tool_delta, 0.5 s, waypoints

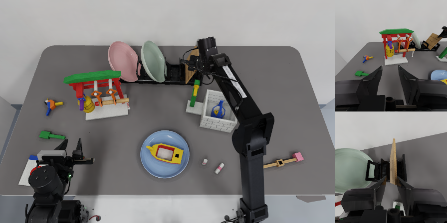R 128 732 591, -16 78 61, 97 23 -4, 26. L -310 691 232, -1 34 94, 100 0 1, 40. Camera 880, 1 89 45, 100 -1 0

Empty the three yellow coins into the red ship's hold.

R501500471500500500501 L500500500500500500499
